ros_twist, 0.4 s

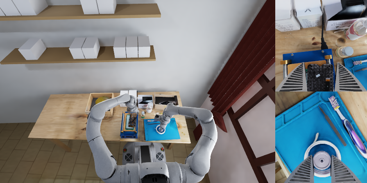R 464 -168 36, 2 5 -100, 87 -49 0, 45. L 592 111 147, 24 -4 -97, -15 -99 1, 79. Camera -95 68 1306, 64 0 -76, -1 -100 -1

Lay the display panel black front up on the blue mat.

right_twist: {linear: {x: 0.001, y: 0.001, z: -0.015}, angular: {x: 0.00, y: 0.00, z: 0.00}}
right_gripper: {position: 0.035}
left_twist: {linear: {x: 0.004, y: 0.000, z: -0.019}, angular: {x: 0.00, y: 0.00, z: 0.00}}
left_gripper: {position: 0.079}
